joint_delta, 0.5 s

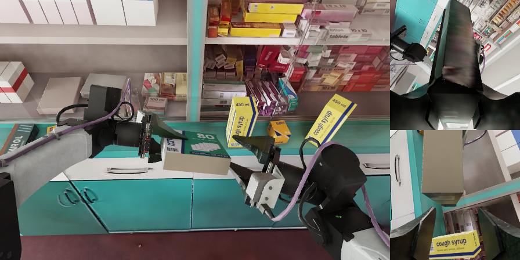R joints 12 58 27 27 -52 -61, 291 -89 1142, 43 90 -5, 50 -19 85, 60. L joints -12 98 66 -12 71 -79, 318 26 1131, 3 -97 -23, 54 -18 83, 35. Camera -8 14 1591, 63 -4 -78, -2 -100 3

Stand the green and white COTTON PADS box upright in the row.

R480480485469464497501 L500500500499500500495
